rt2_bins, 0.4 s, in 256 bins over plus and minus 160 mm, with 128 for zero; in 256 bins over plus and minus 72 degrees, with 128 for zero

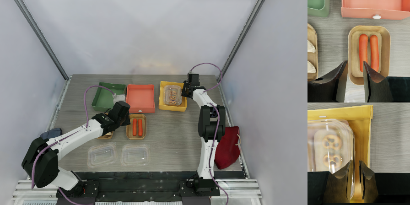R 568 -281 63, 67 5 -74, -10 -98 -16, 10. L 337 82 132, 69 -12 -71, 1 -99 17, 26. Camera -92 -46 940, 55 -3 -83, -1 -100 3

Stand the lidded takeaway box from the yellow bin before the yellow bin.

0 128 128 128 128 128 128 220 128 128 128 128 128 128 181
